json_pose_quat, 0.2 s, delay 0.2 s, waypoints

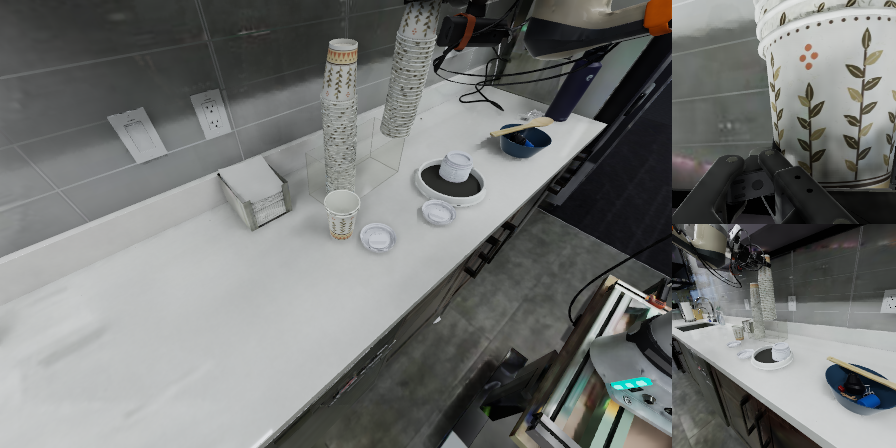R 736 -17 478, 90 -29 -33, 33 94 9, 63. Camera 271 601 579, 52 -43 -74, -63 -77 0
{"arm": {"position": [0.736, -0.017, 0.478], "rotation": [0.577, 0.164, 0.798, -0.063], "gripper": 0.063}}

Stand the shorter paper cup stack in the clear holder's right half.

{"arm": {"position": [0.771, 0.004, 0.490], "rotation": [0.586, 0.160, 0.792, -0.068], "gripper": 0.023}}
